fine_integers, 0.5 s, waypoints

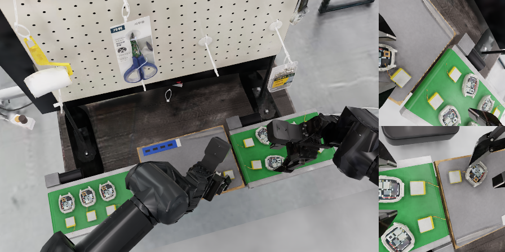R 468 -266 165, 8 41 -91, 98 -19 0, 57. L 470 -91 156, 38 -43 -81, -74 -67 1, 57. Camera 161 56 1198, 40 -10 -91, -25 -97 0
46791,-26574,16487,-21842,-17940,-4803,5661,47019,-9084,15617,25375,-11134,8029,5697

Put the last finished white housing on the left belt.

46796,-26574,16488,-21830,-17956,-4809,5744,47398,-8684,13083,24945,-11986,7922,5696
